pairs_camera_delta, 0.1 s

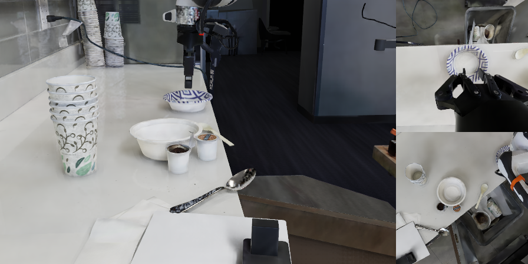R -28 -145 1177, -5 94 33, 1 34 -94, 44. Camera 324, 0 -95 -32

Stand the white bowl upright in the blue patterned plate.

position x=-1 y=+16 z=-47 rotation rx=-8.1 ry=+4.5 rz=+2.0 grip=-1
